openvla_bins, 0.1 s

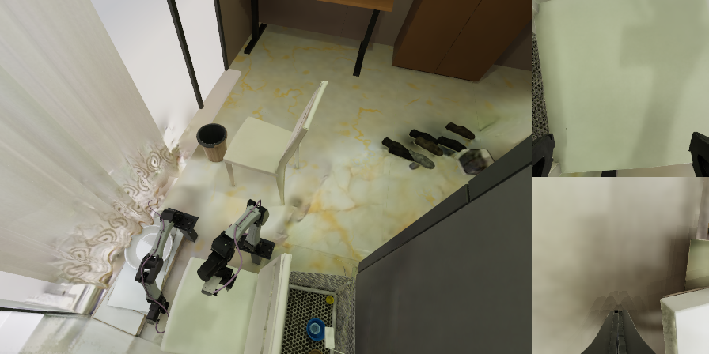R -667 834 1595, -28 61 74, -94 -33 -9, 0. L -205 463 1089, -14 84 53, -94 -27 18, 90. Camera 1812, 0 -52 -85

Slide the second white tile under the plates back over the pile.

125 127 128 129 128 129 0 128 128 128 128 128 128 255
